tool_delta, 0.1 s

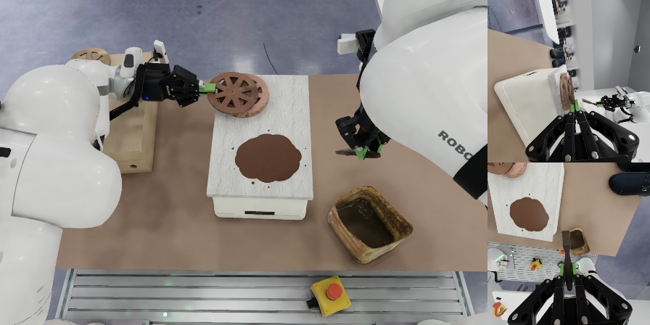R 187 529 304, 1 100 -7, 98 1 20, 20. L -111 681 569, 100 7 -5, 7 -100 0, 6. Camera 869, -4 88 47, 100 4 0

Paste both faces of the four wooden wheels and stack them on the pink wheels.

R500500500500500500480 L500500500500500500497
